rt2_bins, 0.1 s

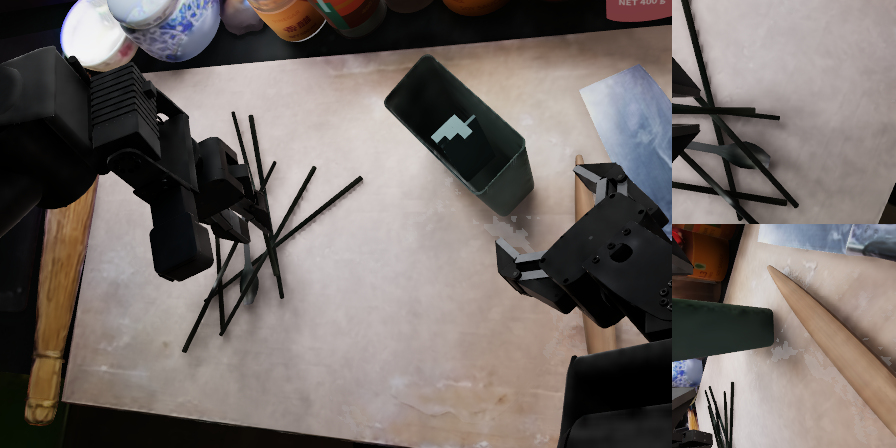R 309 -127 132, 54 54 -64, -71 70 -1, 81. L 319 199 63, -19 -9 -98, -42 91 0, 21. Camera 144 -195 735, 23 39 -89, 9 -92 -37

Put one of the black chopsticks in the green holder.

0 127 127 130 128 128 127 59 128 128 128 128 128 128 208
